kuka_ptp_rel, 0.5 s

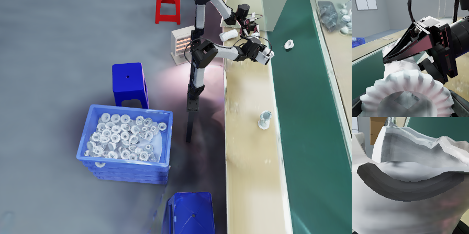R joints 27 89 58 8 -9 79, 410 -8 219, 73 56 -39, -24 -33 -91, 57. L joints -4 87 38 49 62 0, 353 76 241, 41 -91 0, -91 -41 0, 69. Camera -53 -1111 1389, -3 46 -89, 100 7 0

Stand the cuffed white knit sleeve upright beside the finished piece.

R: PTP_REL {A1 -0.06, A2 0.03, A3 0.25, A4 -0.17, A5 -0.07, A6 -0.06}
R: GRIP(16.0)
L: PTP_REL {A1 0.02, A2 -0.16, A3 0.06, A4 -0.38, A5 -0.01, A6 0.00}
L: GRIP(28.4)
